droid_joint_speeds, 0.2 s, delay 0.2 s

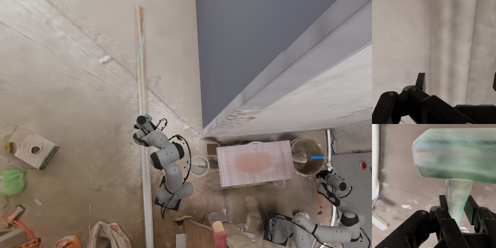R joints -68 59 30 -110 -52 171 -40, 553 -777 12, 34 7 -94, -56 81 -14, 30. L joints 31 34 12 -123 -16 155 31, 398 862 80, -1 -1 -100, -39 92 0, 89. Camera 94 665 2283, 20 -6 -98, 31 -94 12

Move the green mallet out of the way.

[-0.02, 0.02, 0.04, 0.00, -0.01, -0.01, -0.02, 0.32, 0.05, 0.18, -0.06, 0.08, -0.06, 0.10, 0.04, 0.00]
